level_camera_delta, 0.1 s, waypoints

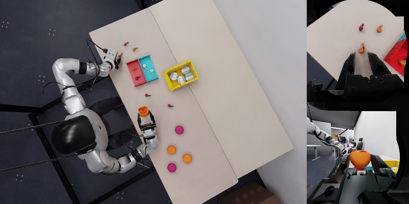R -44 924 20, -25 -26 93, 97 -5 25, 49. L -207 1050 346, 30 70 65, 90 1 -43, 31. Camera 1077, 0 100 8, 100 0 0

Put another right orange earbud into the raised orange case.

R500500500500500500457 L502508504499500500498
